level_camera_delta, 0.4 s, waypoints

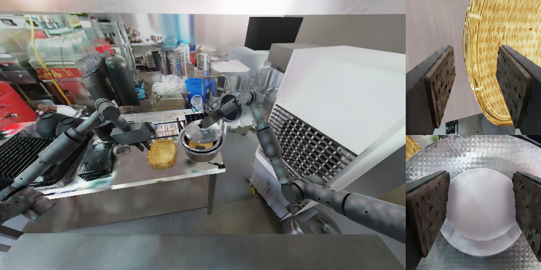R 6 452 611, -52 74 43, 63 0 78, 39. L -307 540 510, 22 96 17, 97 -23 5, 30. Base. Camera 655, 0 66 75, 100 -1 0

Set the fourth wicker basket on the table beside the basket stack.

R483534506499500499493 L505524504499498499498 B500500500
